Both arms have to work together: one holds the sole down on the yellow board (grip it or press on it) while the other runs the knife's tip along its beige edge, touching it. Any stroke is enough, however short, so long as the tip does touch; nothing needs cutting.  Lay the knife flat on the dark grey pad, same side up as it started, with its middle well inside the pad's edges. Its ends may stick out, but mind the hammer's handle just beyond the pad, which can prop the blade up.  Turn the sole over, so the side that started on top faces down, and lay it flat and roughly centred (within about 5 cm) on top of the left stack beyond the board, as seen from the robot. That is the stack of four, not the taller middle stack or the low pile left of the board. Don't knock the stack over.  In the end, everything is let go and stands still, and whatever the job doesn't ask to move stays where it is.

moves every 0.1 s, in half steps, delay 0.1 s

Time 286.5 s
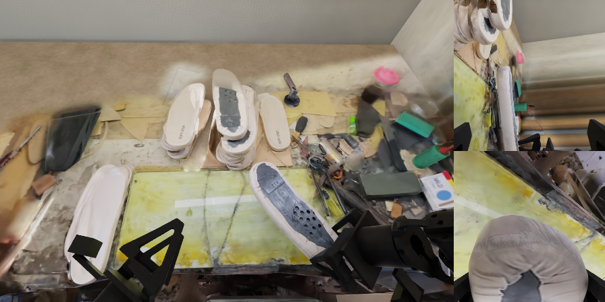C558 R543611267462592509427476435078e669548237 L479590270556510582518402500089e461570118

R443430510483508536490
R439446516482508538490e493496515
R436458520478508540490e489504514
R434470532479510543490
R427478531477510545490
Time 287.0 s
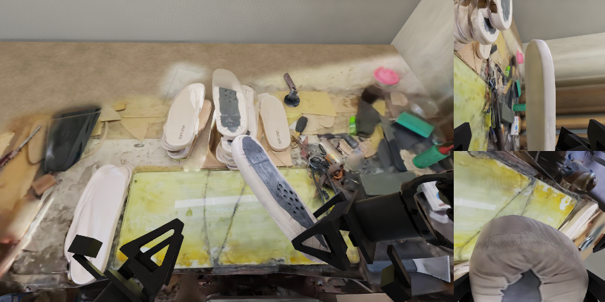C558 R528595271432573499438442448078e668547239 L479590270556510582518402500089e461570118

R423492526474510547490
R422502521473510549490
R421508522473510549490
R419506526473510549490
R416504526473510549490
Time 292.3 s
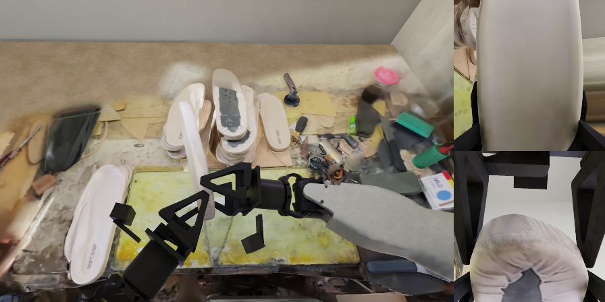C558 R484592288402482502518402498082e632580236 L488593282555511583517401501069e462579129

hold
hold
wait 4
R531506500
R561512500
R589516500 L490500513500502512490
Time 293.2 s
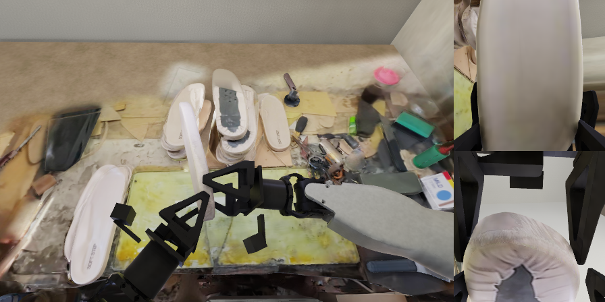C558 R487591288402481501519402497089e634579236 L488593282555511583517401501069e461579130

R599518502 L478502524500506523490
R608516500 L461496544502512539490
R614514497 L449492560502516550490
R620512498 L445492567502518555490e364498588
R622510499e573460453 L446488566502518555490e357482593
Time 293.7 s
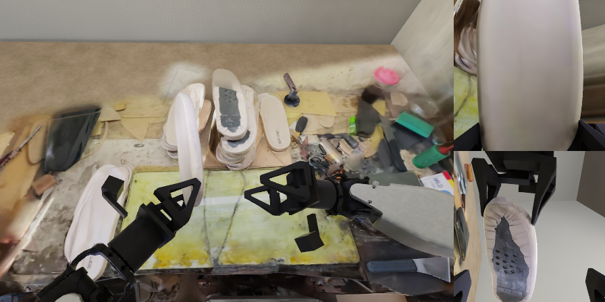C558 R512593289402481501519402497089e650572230 L481594291556528578544410501069e449581139

R575510499e542480465 L442498568501520559490e353470600
R526510492 L437502576501522568490e349460614
R494508487 L432502590501522571490e346452634
R489502487 L430500600501522575490e347440648
R495504492 L429504613502524578490e354430664
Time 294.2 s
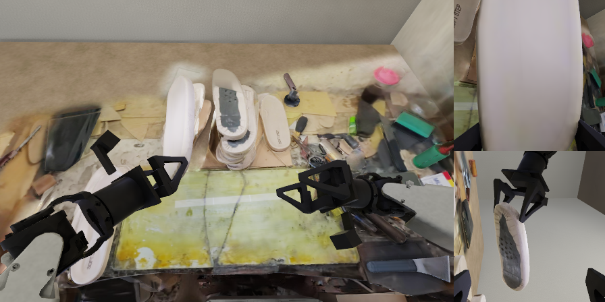C558 R525593290402482503518402496089e659567225 L472595302551548571573432494069e425577157

R499504495 L426508626501524583490e363422679
R499504495 L424512644502524585490e382422695
L425516658504524586490e403426706
L428526669504522586490e426432710
L426536680504522589490e445436717
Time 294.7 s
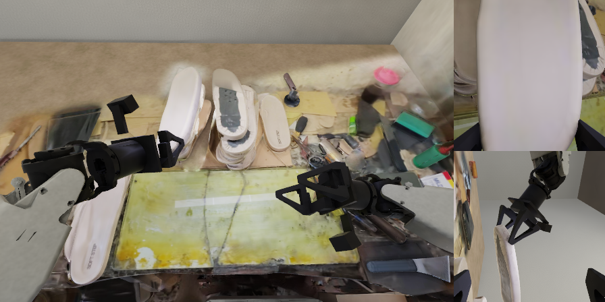C558 R525594289402482502518402497089e659567225 L467599317540564565590460484069e408570180

L429554675503520584490e462444706
L433570672504516578490e476452694
L439592657503514568490e490464674
L448610644505510557490e503476654
L452592621504508547490e505478627
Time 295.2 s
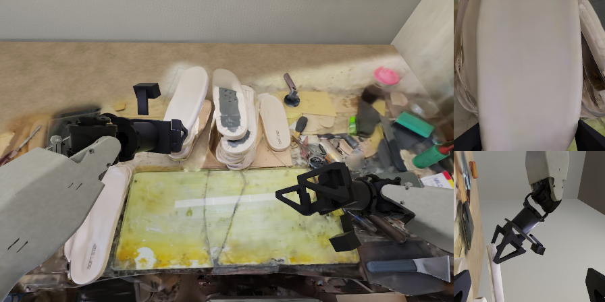C558 R525594289402482502518402497089e659567225 L465608331530572562595481476069e405567198

L457568598505506538490e503482600
L463542576504504528490e502484574
L470514554505502519490e500486549
L479490534505500508490
L491486515
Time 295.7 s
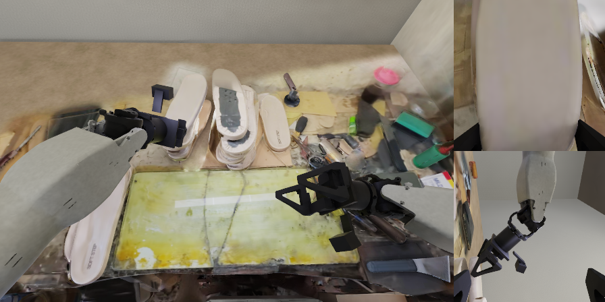C558 R525594289402482502518402497089e659567225 L461619344518576562596499473069e406565211

L494496506
L496498502
L496498502
L496498502
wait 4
L501508494
L501516487
L502518485
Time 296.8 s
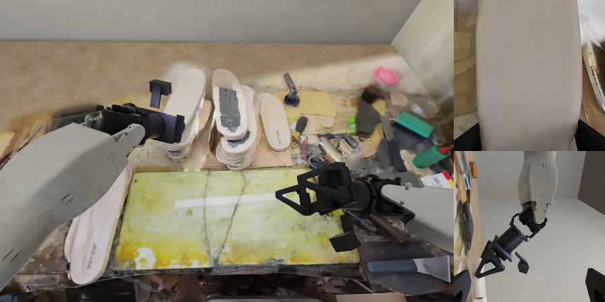C558 R525594289402482502518402497089e659567225 L460618345518575563596499473069e405565212

L503522483
L503518488e488488500
L503516490e487486502
L498506496
L496504502
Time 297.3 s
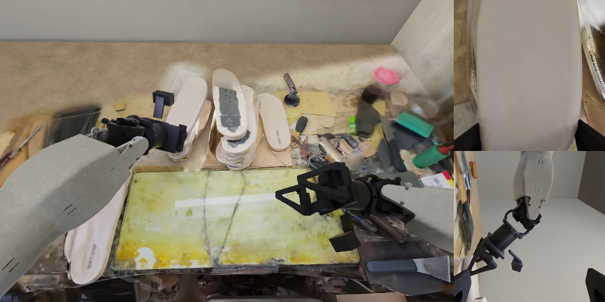C558 R525594289402482502518402497089e659567225 L461623342519576563596499473069e404564211

L500512500
L501512498
L504506498500500500522
L504506498500500500522e495494504
L504506498500500500519e495494504
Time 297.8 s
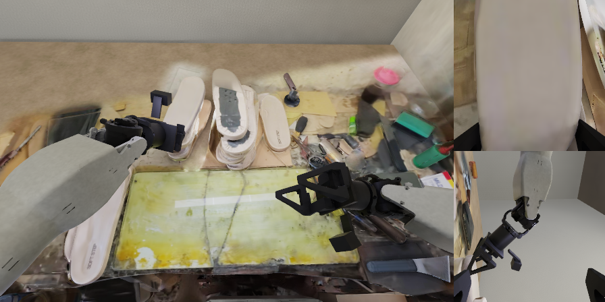C558 R525594289402482502518402497089e659567225 L460623342518575564596500473077e404563211

L502504497
hold
L500504496
L502506497
L499504497
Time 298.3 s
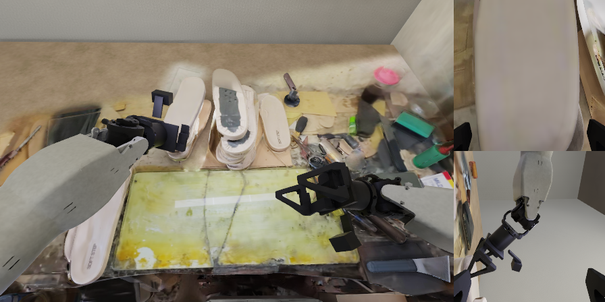C558 R525594289402482502518402497089e659567225 L460623343518575564596500473088e404563212

hold
hold
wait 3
L498472485
L494444468
L484426446
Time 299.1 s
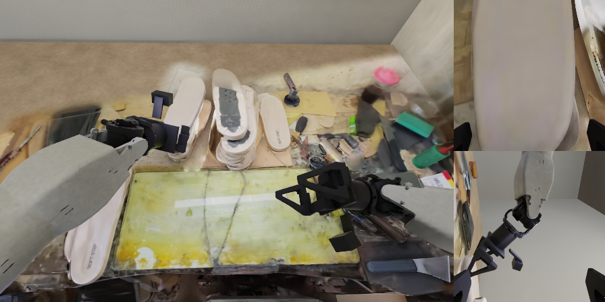C558 R525594289402482502518402497089e659567225 L460621340518575563596499473088e402561210

L472426431
L472432415
L473434409
L482462440e456426469
L490490470e478460489
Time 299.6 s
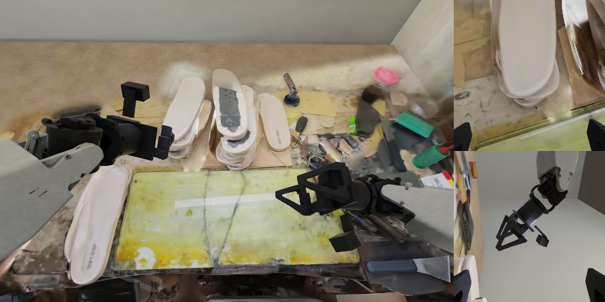C558 R525594289402482502518402497089e659567225 L455602324518575564596499473088e389545200

L496500495
L504502500
L503500502
L503496502
L503498502
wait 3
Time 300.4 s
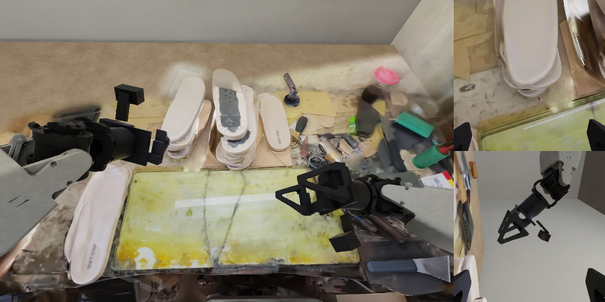C558 R525594289402482502518402497089e659567225 L454602322517575563596501473088e386540198

hold
hold
hold
hold
hold
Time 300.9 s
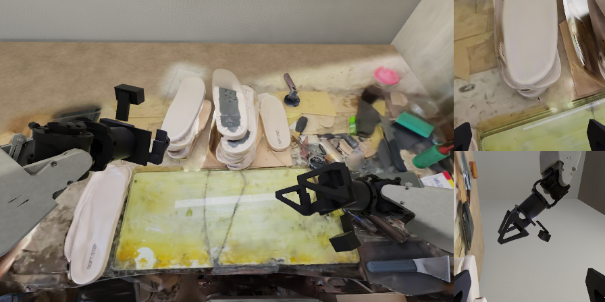C558 R525594289402482502518402497089e659567225 L454602322517575563596501473088e386540198

hold
hold
hold
hold
hold
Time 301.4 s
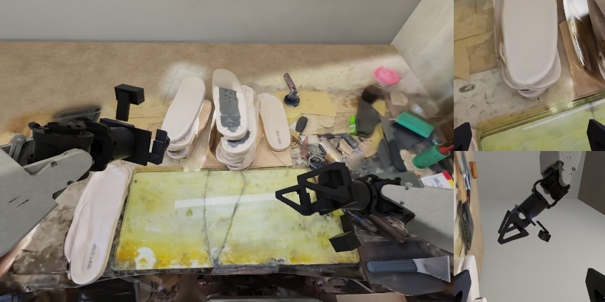C558 R525594289402482502518402497089e659567225 L454602322517575563596501473088e386540198

done
